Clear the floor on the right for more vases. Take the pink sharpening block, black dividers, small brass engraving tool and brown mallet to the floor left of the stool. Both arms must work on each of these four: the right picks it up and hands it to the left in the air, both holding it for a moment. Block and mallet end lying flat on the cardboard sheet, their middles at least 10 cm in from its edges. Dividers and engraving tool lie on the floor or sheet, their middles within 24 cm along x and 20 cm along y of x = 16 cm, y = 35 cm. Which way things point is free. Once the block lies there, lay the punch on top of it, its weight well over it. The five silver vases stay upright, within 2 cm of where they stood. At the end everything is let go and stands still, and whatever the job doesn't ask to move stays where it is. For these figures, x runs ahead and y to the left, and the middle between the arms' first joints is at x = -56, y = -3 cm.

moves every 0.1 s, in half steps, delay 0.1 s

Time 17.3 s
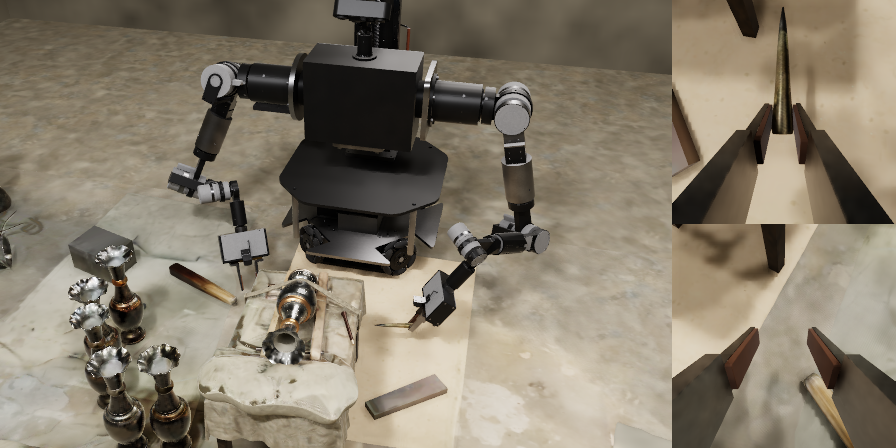C535 R429835645512586450403500477042e384807749 L554843610446584501503501600017e650803667

R383520517492564500500 L598514424500490500490
R383520519490564502500 L600514423501488498490
R385520519490564502500e547504554 L600514421501488498490
R385520519490564502500e554506536 L599514419500490500490
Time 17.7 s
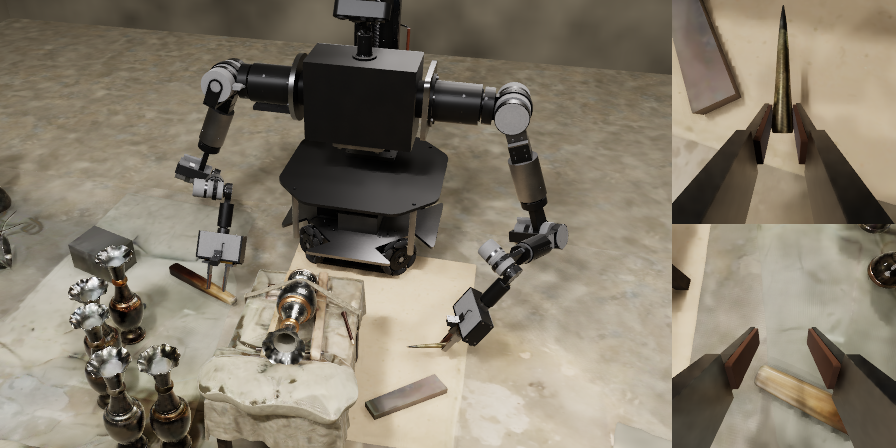C535 R402839648484581444404500528042e388807764 L576847593447585497495500600017e663798663

R387520518491564504500 L598514422500490500490
R385520519493564506500 L598514422500488500490
R385518517493564506500 L593516425500488500490
R386518514494564508500 L589518428500490500490
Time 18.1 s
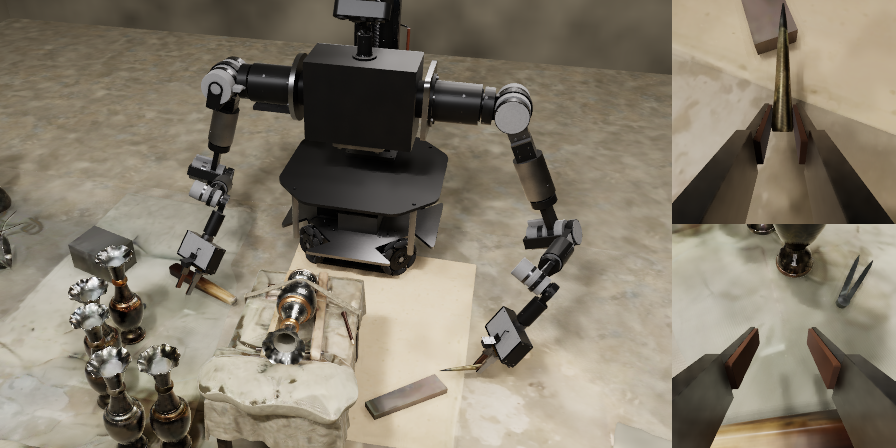C535 R375843652454576454430500571042e399809766 L597850576447585493486500599017e670792658

R398516513494558508500 L563522449500494500490
R410512510496550507500 L538524470500496498490
R438508507497534505500 L520524482e488504495
R464504503499520502500 L512522491e485506498
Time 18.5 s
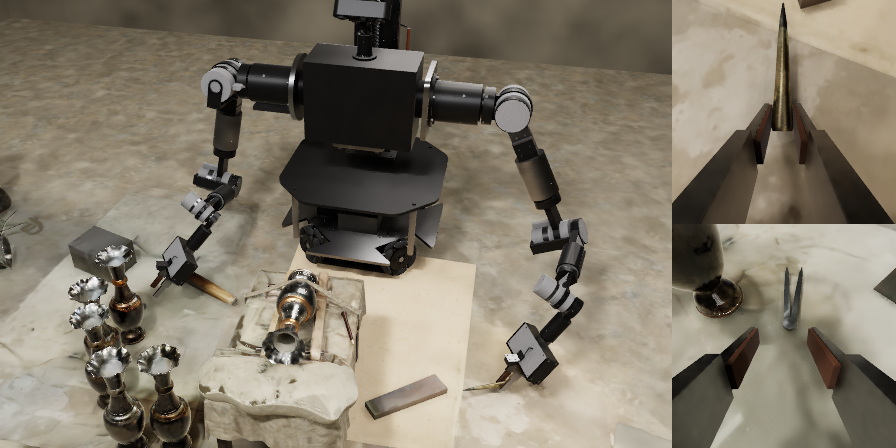C535 R354846656434571475465500594042e406810757 L609855566448585490482500598017e672789654

R482502502500510502500 L505522495
L503522497
L501514498500498500520
L500504500500498500520
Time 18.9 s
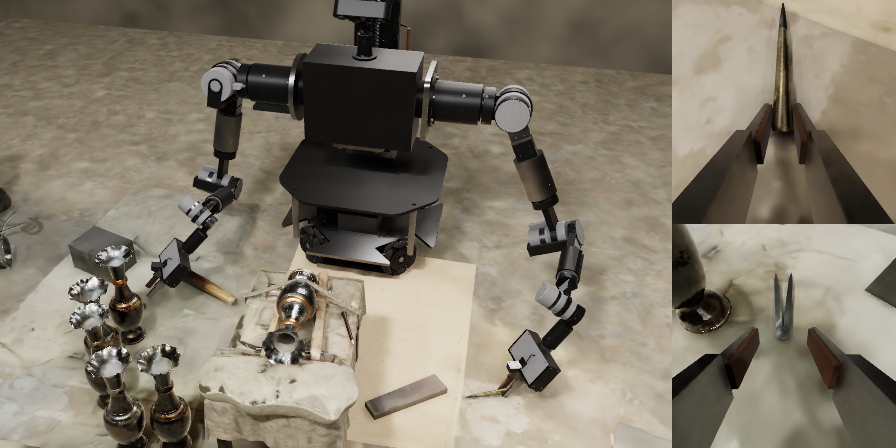C535 R350847656432570479471500596042e406811754 L611859565448585490482500598022e670790654

L500500500500500500509
L500500500
L500496498
L498492500
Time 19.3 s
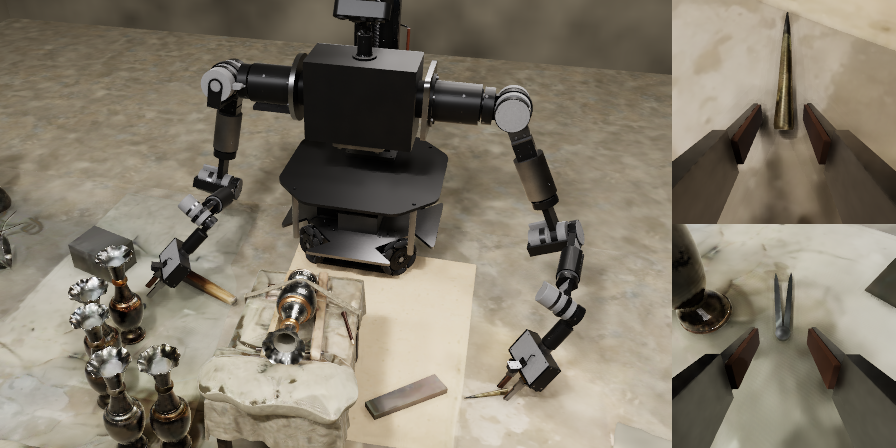C535 R350847656432570479471500596042e406811754 L611859565448585490482500598036e670790654

hold
hold
hold
R480520495 L513472503
R462542487 L526444506
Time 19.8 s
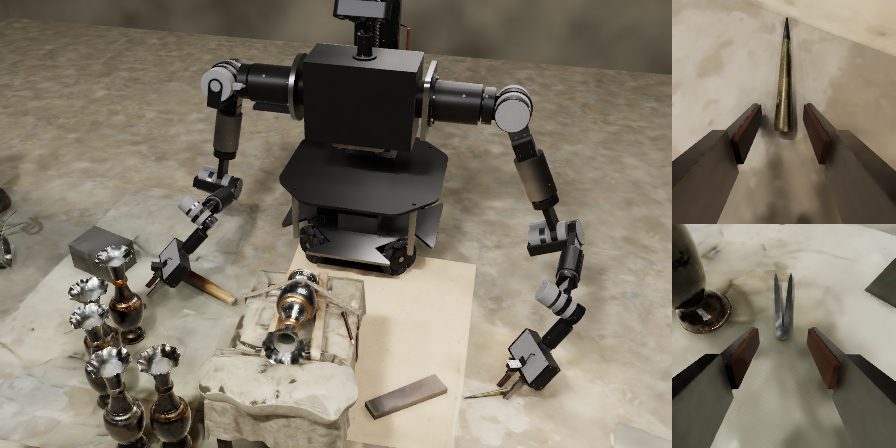C535 R349848656432570479471500596042e406811753 L611857565448585490482500598037e671789654

R455546487 L530440505
R456544488 L530440505
R467532492 L517466502
R478520495 L504494499
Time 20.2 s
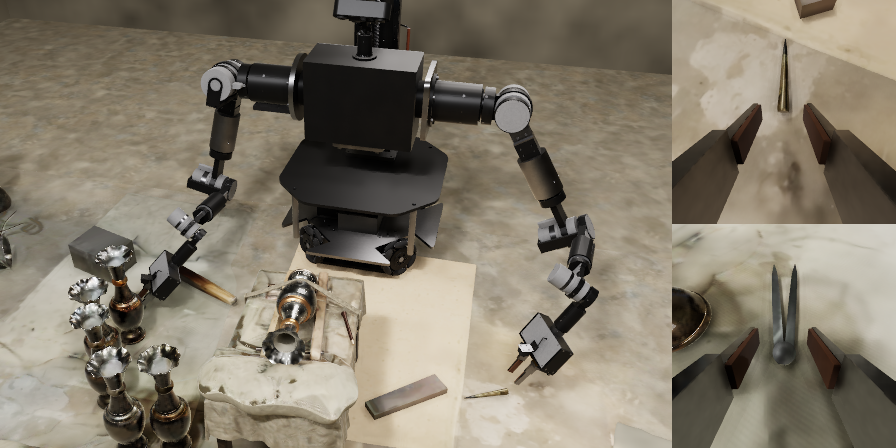C535 R341857653432570479471500596042e401810752 L617845566448585490482500598036e677786655

R489510499500500500460
R496504501500500500460
R498502499500500500481
R500500500500500500483
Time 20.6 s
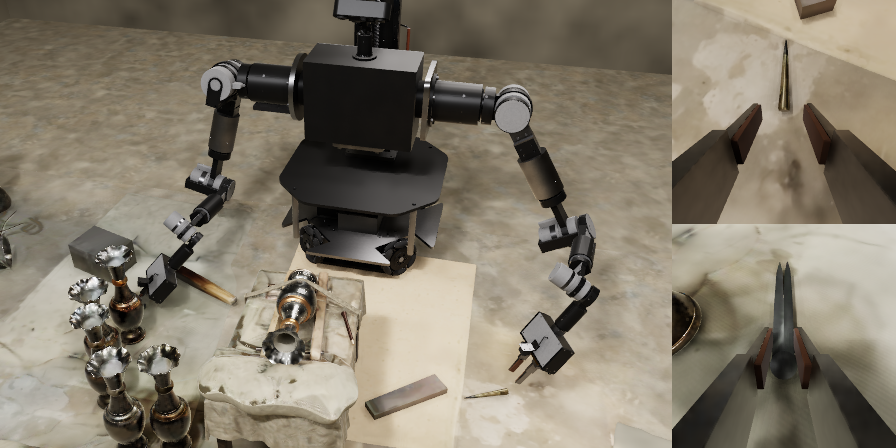C535 R339859652432570479471500596018e400810751 L617845566448585490482500598036e677786655

R500500502500500500483
R500502500500500500483
R500502500
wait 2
R511482501500496500490
R523464502500490500490
R557464506500476500490
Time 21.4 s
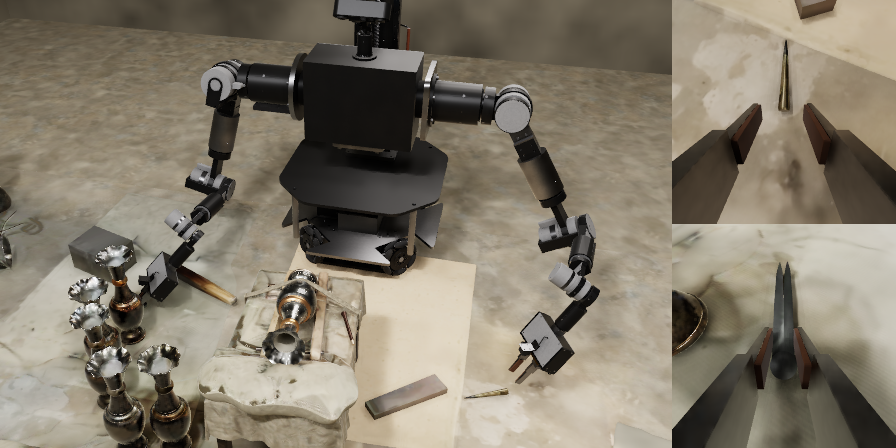C535 R340856652433570478469500595018e400810754 L617845566448585490482500598036e677786655

R589468509500462500490
R594480511502460500490
R589486511502462500490
R564490507500472500490
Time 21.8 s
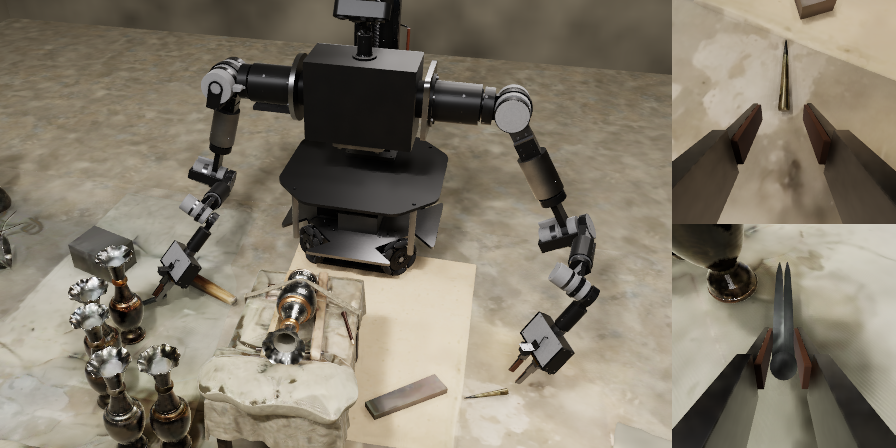C535 R359850653441571460444500583018e400809766 L617845566448585490482500598036e677786655

R543496506500482500490
R521498503500492500490
hold
hold
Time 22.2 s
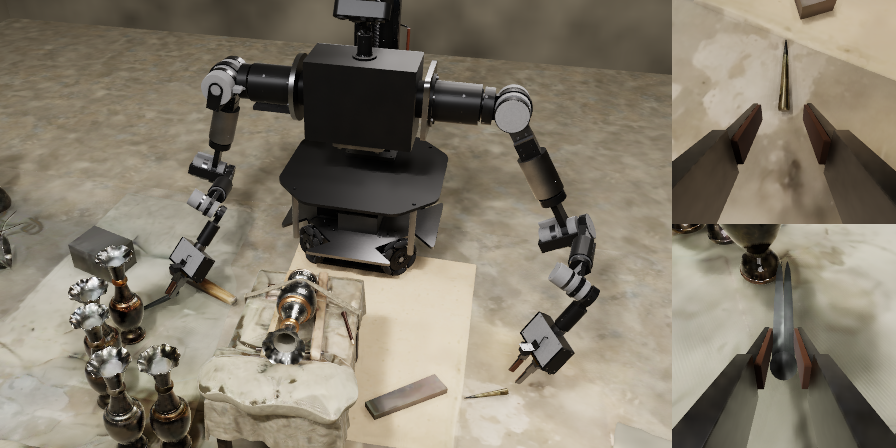C535 R366849654446571454435500576018e398808772 L617845566448585490482500598036e677786655

hold
R532496498500484500490 L487498507500500500506
R566492494500468500490 L473496517500502500506
R595490493502456500490 L450492531500506500500
R615488490502446500490 L430488542500508500500
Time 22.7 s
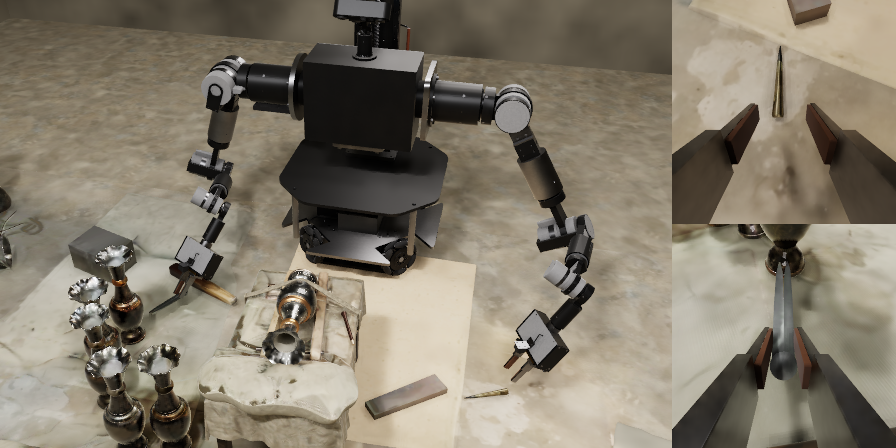C535 R377848653455571445423501564018e395806776 L612844569448585491483500599042e676787656

R615488490500444502490 L410484554500512500500
R609486489500448502490 L396480563502514500500
R604486488500450500490 L394480564502514500500
R602488487500450500490 L394480564500514500500e446532505
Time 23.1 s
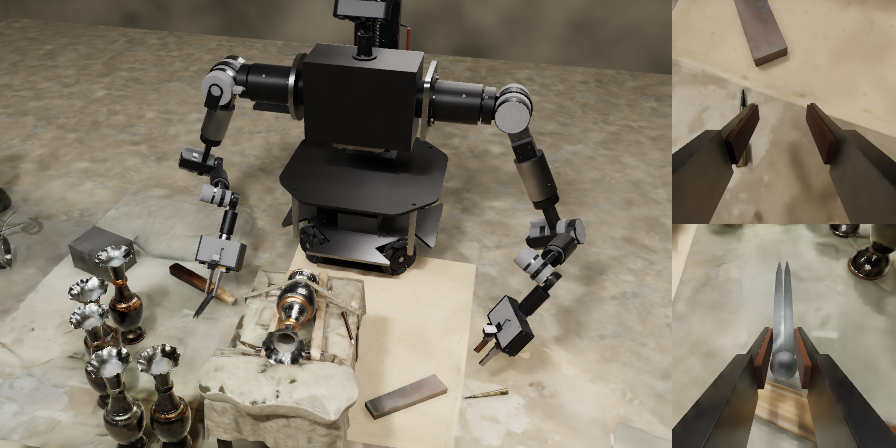C535 R403845650481571432404500527018e386804778 L592841582448585497492499600042e670792658

R606486486500448500490 L394480564500512502500e440532507
R617484483500442500490 L390478565500512502500
R617486481500442502490 L392478564500514500500
R617484481498442500490e476504428 L392478564500514502500
